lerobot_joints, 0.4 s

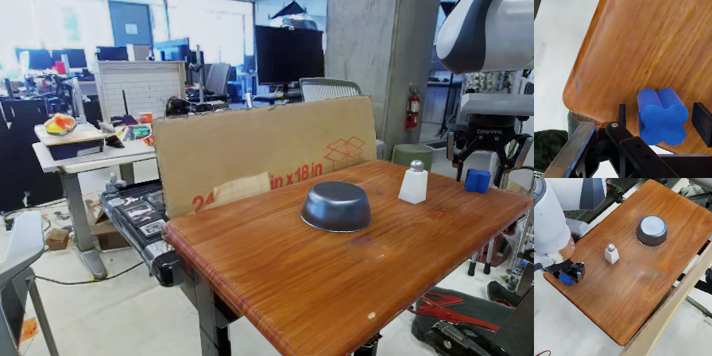R joints -3 33 -24 -119 22 148 18, 503 -285 22, 0 0 -100, 88 47 0, 64. Camera 265 417 245, 76 -56 -34, -59 -81 0
{"j1.pos": -2.8, "j2.pos": 32.9, "j3.pos": -24.1, "j4.pos": -119.2, "j5.pos": 22.1, "j6.pos": 148.3, "j7.pos": 18.3, "grip.pos": 72}

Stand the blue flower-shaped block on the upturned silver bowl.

{"j1.pos": -2.7, "j2.pos": 32.8, "j3.pos": -24.1, "j4.pos": -119.2, "j5.pos": 22.1, "j6.pos": 148.2, "j7.pos": 18.4, "grip.pos": 72}
